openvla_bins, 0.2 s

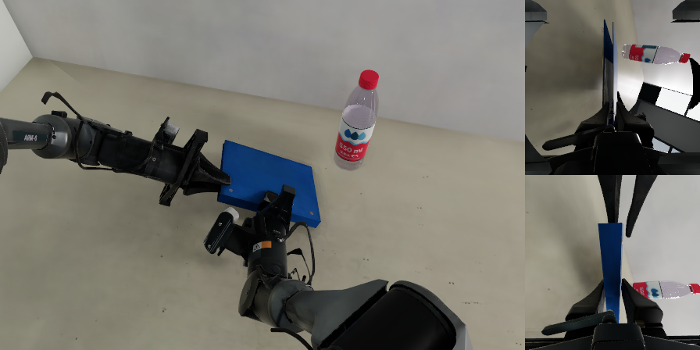R 9 52 739, 2 -50 86, 40 -79 -47, 26. L -71 11 718, 87 29 40, 48 -66 -58, 11. Camera 691, 0 -60 -80

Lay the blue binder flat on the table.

127 127 128 131 128 126 49 125 127 127 128 127 129 41
